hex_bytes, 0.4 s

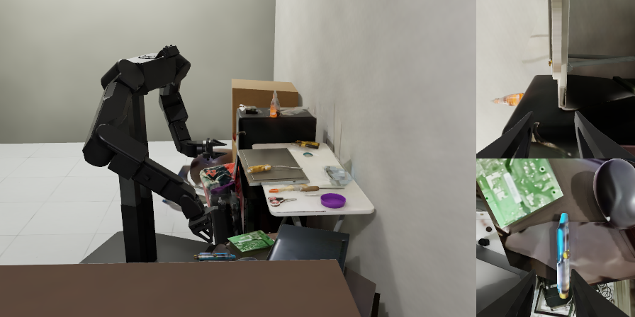R -97 799 1409, 43 90 1, 2 0 -100, 38. L -67 756 2209, 100 0 0, 0 100 0, 43. Camera 884, 0 34 94, 100 0 0

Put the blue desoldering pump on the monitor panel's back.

7EE8218077F180E80E9C78008008008008008008C1
